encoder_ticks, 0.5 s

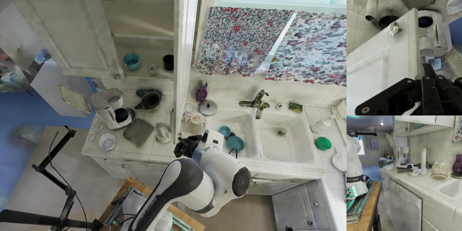R joints 4 -51 -22 -116 29 82 -68, 287 -5 816, 33 66 -67, -90 44 -1, 0. Camera 5 -142 1517, 45 27 -85, 52 -85 0
2095,1472,1802,733,2378,2984,1277,0

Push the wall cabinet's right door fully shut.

2216,1614,1705,801,2406,2979,1151,0
